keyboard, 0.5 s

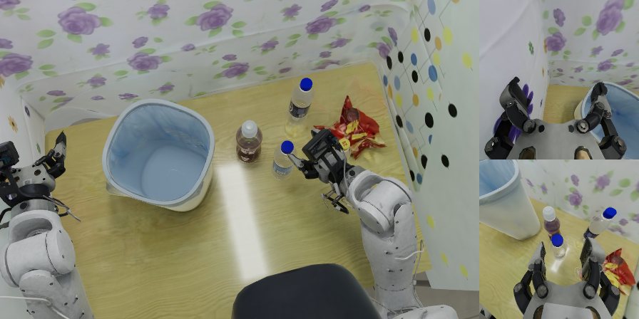R 148 1001 304, -63 42 66, 72 0 69, 73. L -412 817 252, -31 28 91, 95 -1 33, 120. Camera 1279, 0 97 26, 100 0 0

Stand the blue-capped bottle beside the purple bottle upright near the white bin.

R> a13 f6 s5 k1 q2 l1 x2 L> a5 s2 q1
